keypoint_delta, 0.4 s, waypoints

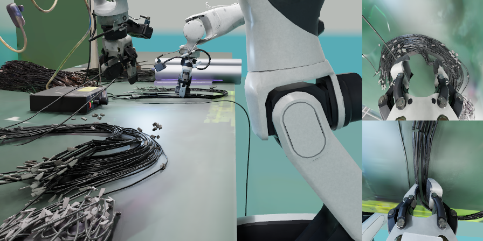R 4 267 1730, -19 98 -2, 0 2 100, 17. L -148 137 1175, 10 95 31, 81 10 -58, 53. Camera 292, 0 21 98, 100 0 0

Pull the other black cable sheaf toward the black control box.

R498468449494494488485496453 L503501509503501495496500501
